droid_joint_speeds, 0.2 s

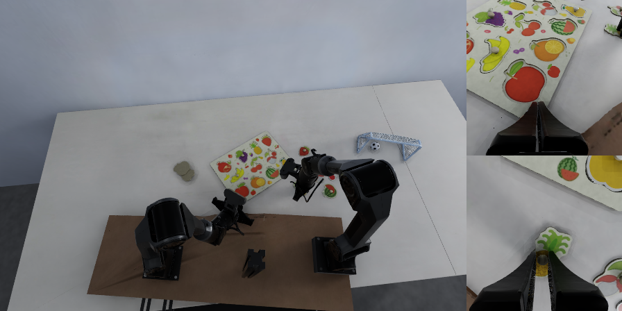R joints 16 102 -38 3 29 -41, 241 -227 17, -1 0 -100, 81 -58 -1, 11. L joints -67 105 -23 -50 -39 12, 191 14 16, 61 -41 -68, -55 -83 0, 0. Camera -98 40 976, 46 -1 -89, -3 -100 -1

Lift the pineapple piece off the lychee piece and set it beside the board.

[0.00, -0.01, 0.00, 0.00, 0.01, 0.01, 1.00, 0.00, 0.00, 0.00, 0.00, 0.00, 0.00, 1.00]
